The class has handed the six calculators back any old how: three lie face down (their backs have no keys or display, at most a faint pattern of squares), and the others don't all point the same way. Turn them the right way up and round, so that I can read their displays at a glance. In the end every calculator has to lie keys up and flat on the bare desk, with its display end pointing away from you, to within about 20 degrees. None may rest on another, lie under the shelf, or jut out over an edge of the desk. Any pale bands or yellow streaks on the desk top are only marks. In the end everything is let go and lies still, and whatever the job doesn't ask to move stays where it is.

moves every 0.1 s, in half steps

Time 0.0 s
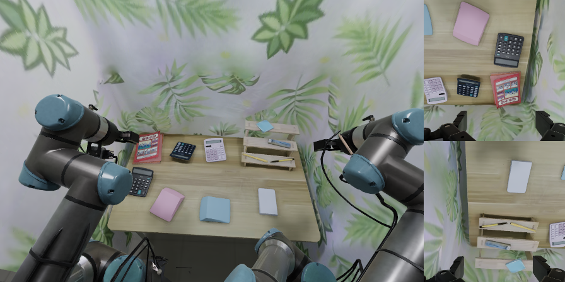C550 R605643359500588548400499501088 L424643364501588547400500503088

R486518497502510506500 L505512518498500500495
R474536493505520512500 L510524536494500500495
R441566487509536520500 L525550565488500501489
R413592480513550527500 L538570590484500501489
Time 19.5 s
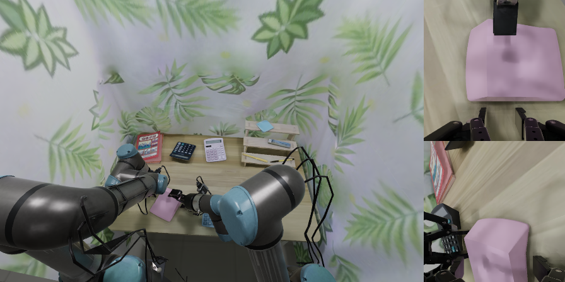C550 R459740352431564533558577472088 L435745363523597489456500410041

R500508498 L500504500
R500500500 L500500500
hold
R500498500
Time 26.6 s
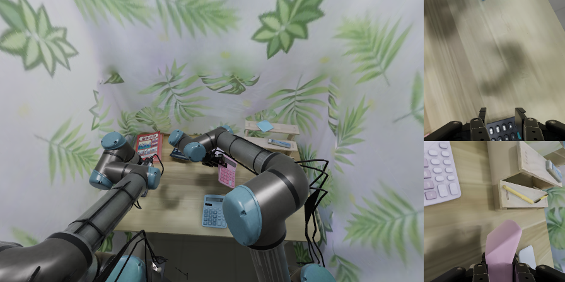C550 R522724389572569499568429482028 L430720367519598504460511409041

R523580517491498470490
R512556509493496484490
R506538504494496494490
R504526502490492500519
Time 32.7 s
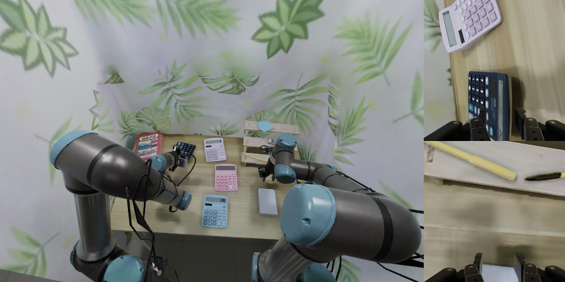C550 R578735378499600500600501503045 L459737414516575565482567428041

L508538538
L505526526502500500460
L503516516502500500460
L502508510502500500460
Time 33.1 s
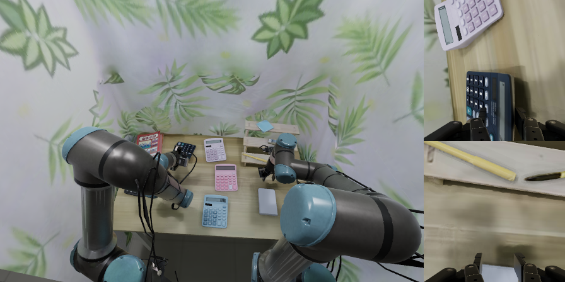C550 R578735378499600500600501503045 L460740418516574565482567428036

L502504506
L500500504500500500470
L500500504500500500484
L500500502500500500485
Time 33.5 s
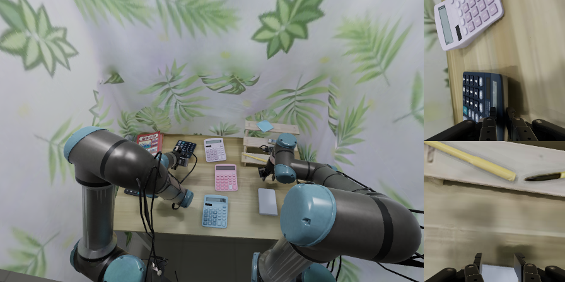C550 R578735378499600500600501503045 L460741418516574565482567428016

L500500502500500500485
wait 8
L500492498
L500484498
L504474492500490500490
L509464488500478500490
L519466473500452500490
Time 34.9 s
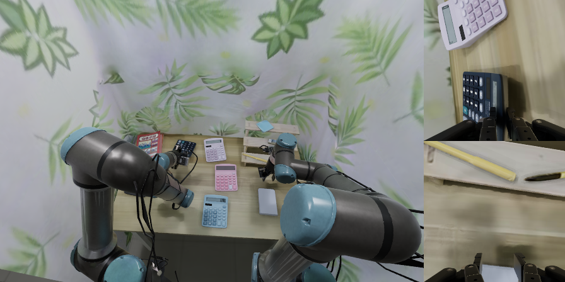C550 R578735378499600500600501503045 L460738417514574565485567427016

L530470461500430500490
L538478450502408500490
L543484444502392500490
L546486446504382502490
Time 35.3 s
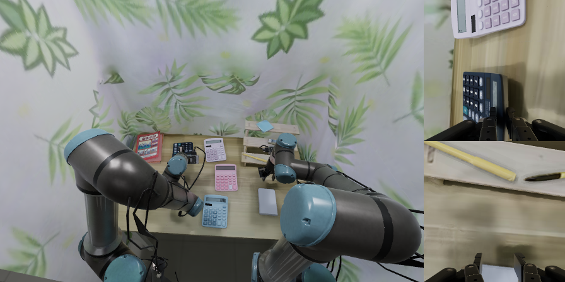C550 R578735378499600500600501503045 L464737412491576565511565425016

L548486448504378502490
L546484456506374504490
L546484458506370504490
L540484462504366504490
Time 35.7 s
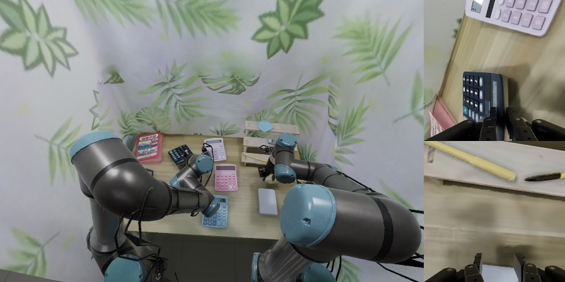C550 R578735378499600500600501503045 L470737407463576554543565437016

L536484464504362504490
L531486469504358504490
L525488469502354506490
L515488471502354506490
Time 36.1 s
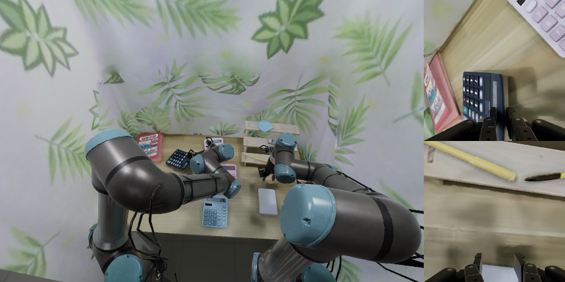C550 R578735378499600500600501503045 L474736404441576527569565468016

L507488476502356506490
L497490478502362506490
L491492480500368504490
L483496479500370504490
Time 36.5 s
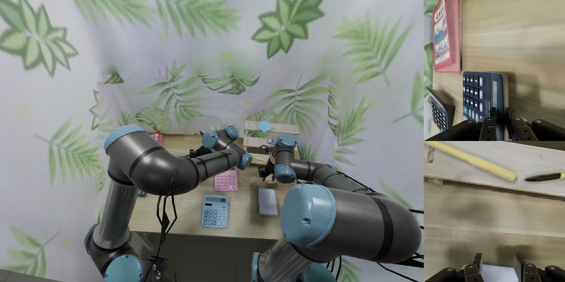C550 R578735378499600500600501503045 L474735401434575490574566511016

L479498479500372502490
L471498475500372502490
L467500473500372502490
L461500470498372502490
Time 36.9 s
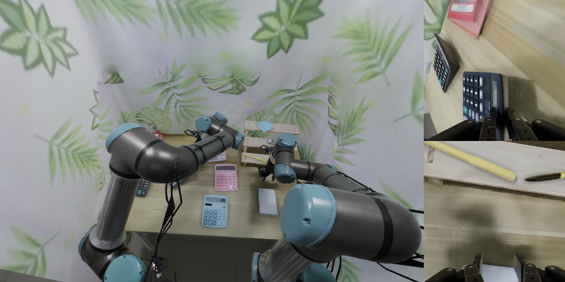C550 R578735378499600500600501503045 L471735398449575458557567548016

L456502466498372502490
L454504462498374500490
L452506458498378500490
L458512462500396500490
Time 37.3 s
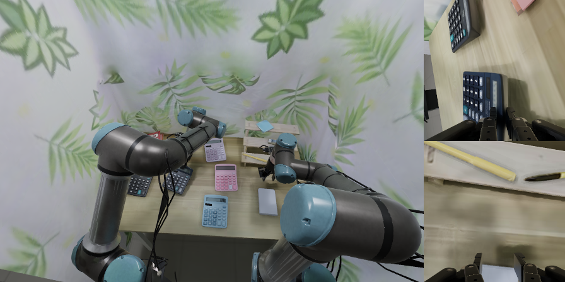C550 R578735378499600500600501503045 L465736393477574437526567570016

L464516466500414500490
L475522477500442500490
L483526485500464500490
L492522492500480500514
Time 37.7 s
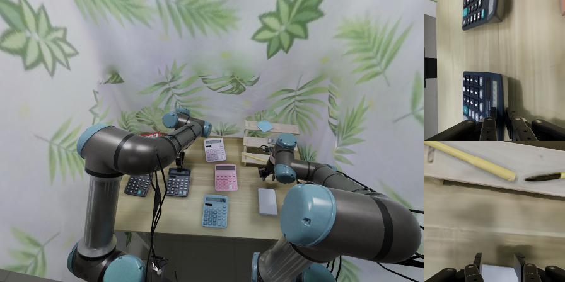C550 R578735378499600500600501503045 L462738390496574433505567574016

L496516496500490500500
L498510498500496500524
L498506498500498500524
L498504498500500500523
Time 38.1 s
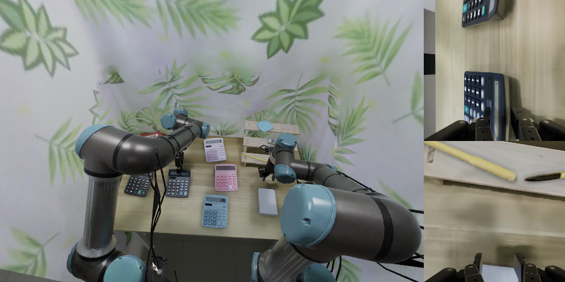C550 R578735378499600500600501503045 L461740390498574433503567574033

L500504500500500500509
hold
hold
hold
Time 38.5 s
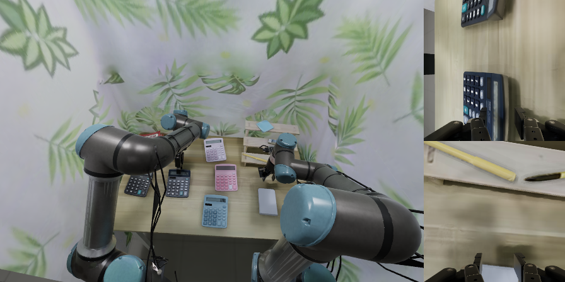C550 R578735378499600500600501503045 L461740390498574433503567574039

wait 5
L500492504500500500506
L500488510500500500506
L499470524500500500506
L500454538500500500506
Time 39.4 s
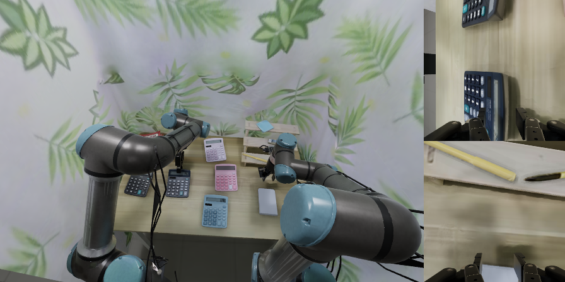C550 R578735378499600500600501503045 L462738391498574433503567574044

L500434544
L500418548
L500418538
L499422528
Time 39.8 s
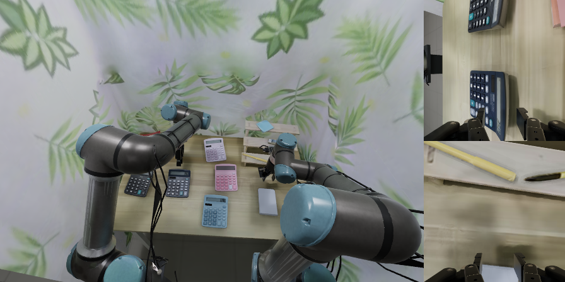C550 R578735378499600500600501503045 L462730396498574433503567574045

L497442518
L498462510
L498476506
L498486502
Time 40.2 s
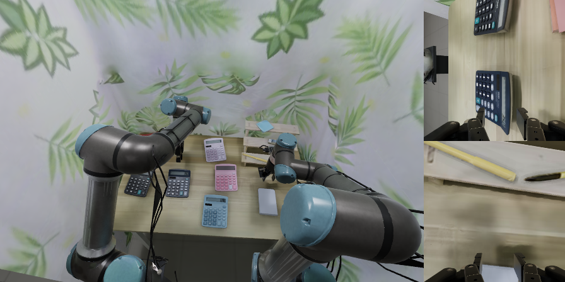C550 R578735378499600500600501503045 L462725398498574433503567574045

L498492502
L498494500
L498496500
hold
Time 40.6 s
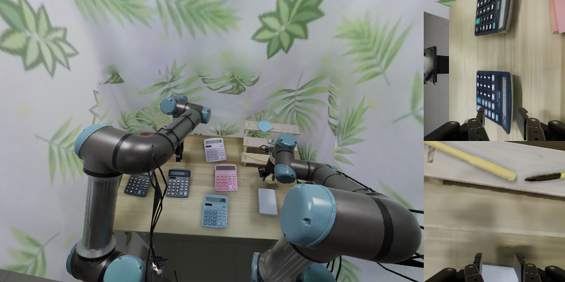C550 R578735378499600500600501503045 L462724398498574433503567574045

hold
hold
hold
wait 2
R500512500 L492486498504500500514
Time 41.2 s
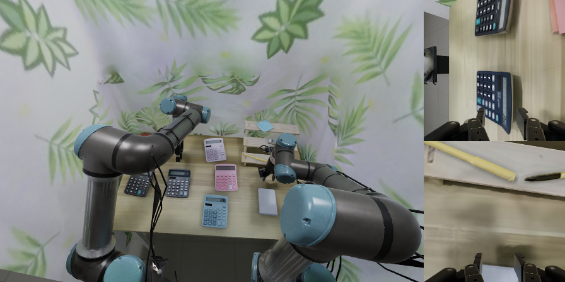C550 R578735378499600500600501503045 L461724398498574433503567574045

R500524500 L484470497510500500514
R500544500 L464444492518500499525
R498562500 L445422486526500501525
R498566500 L417400478536500500528
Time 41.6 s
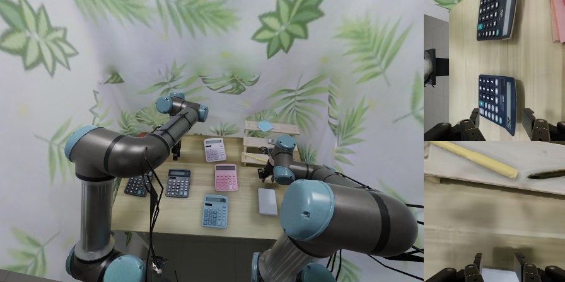C550 R578739378499600500600501503045 L458718397498578438503562578062

R498564500 L395386471542500500523
R498550496 L372380466548500498522
R498538490 L358378460552500498518
R497524476 L360386460552500498511
